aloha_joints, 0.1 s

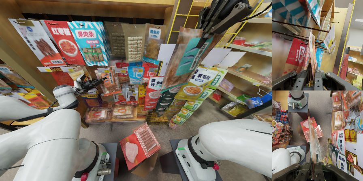R joints 4 -46 9 -110 17 67 -76, 214 -152 1162, -1 17 -99, 100 4 0, 4. L joints -73 -72 109 -137 -37 120 117, 484 291 837, 30 -91 28, -94 -22 27, 10. Camera -61 72 1217, 72 -6 -70, -5 -100 3
[-1.280, -1.264, 1.903, -2.387, -0.650, 2.102, 2.036, 0.12, 0.064, -0.795, 0.153, -1.927, 0.290, 1.171, -1.321, 0.05]

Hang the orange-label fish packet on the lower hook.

[-1.272, -1.275, 1.902, -2.391, -0.650, 2.107, 2.039, 0.11, 0.064, -0.795, 0.153, -1.927, 0.290, 1.171, -1.321, 0.00]
